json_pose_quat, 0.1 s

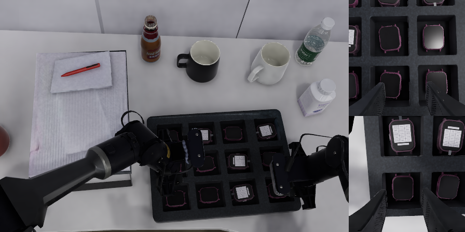R 202 -278 96, 0 23 -97, 100 8 2, 40. L 230 -30 96, 6 -35 -93, -99 -10 -2, 47. Camera -14 21 933, 41 -5 -91, 1 -100 6
{"right": {"position": [0.202, -0.278, 0.096], "rotation": [0.075, -0.672, -0.732, -0.085], "gripper": 0.040}, "left": {"position": [0.230, -0.030, 0.096], "rotation": [0.113, 0.727, -0.662, 0.143], "gripper": 0.047}}

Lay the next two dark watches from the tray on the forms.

{"right": {"position": [0.203, -0.281, 0.092], "rotation": [0.078, -0.670, -0.734, -0.081]}, "left": {"position": [0.246, -0.027, 0.092], "rotation": [0.111, 0.722, -0.670, 0.134]}}
